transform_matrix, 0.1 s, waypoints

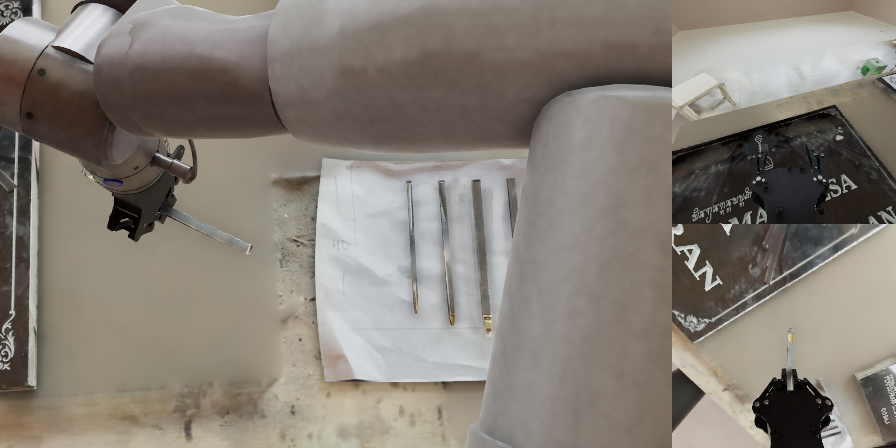R 351 -32 64, 0 1 -100, 87 -49 -1, 9. L 475 342 138, 80 -20 -57, -26 -96 -2, 70. Camera 150 -172 757, 24 -3 -97, -6 -100 1
right matrix: 0.487 0.873 -0.002 0.351 0.873 -0.487 0.007 -0.032 0.005 -0.006 -1.000 0.064; gripper: 0.009
left matrix: 0.541 -0.262 0.799 0.475 -0.168 -0.965 -0.203 0.342 0.824 -0.024 -0.566 0.138; gripper: 0.070

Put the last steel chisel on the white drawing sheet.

right matrix: 0.105 0.994 0.005 0.338 0.994 -0.105 0.005 -0.107 0.006 0.004 -1.000 0.066; gripper: 0.000
